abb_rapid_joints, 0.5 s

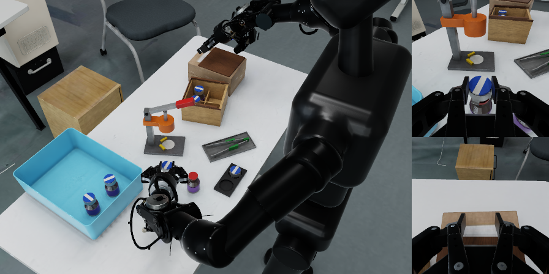R joints 70 -31 0 36 104 -27 1, 603 -371 134, 67 1 -74, 1 -100 0, 48. L joints -36 40 -26 -68 -56 -11 35, 415 166 98, 45 -78 -43, -87 -50 -1, 35. Camera -55 756 1068, 33 -58 -75, -86 -50 1
T_ROB_R: MoveAbsJ [69.7,-31.0,0.0,35.7,104.4,-26.9,0.6], vmax, fine, tool0;
T_ROB_R: g_MoveTo 47.9;
T_ROB_L: MoveAbsJ [-35.6,40.5,-26.0,-68.5,-56.4,-10.9,34.9], vmax, fine, tool0;
T_ROB_L: g_MoveTo 35.3;

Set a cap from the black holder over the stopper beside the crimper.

T_ROB_R: g_MoveTo 48.1;
T_ROB_L: MoveAbsJ [-37.2,42.3,-21.7,-69.9,-58.8,-12.3,33.0], vmax, fine, tool0;
T_ROB_L: g_MoveTo 0.0;
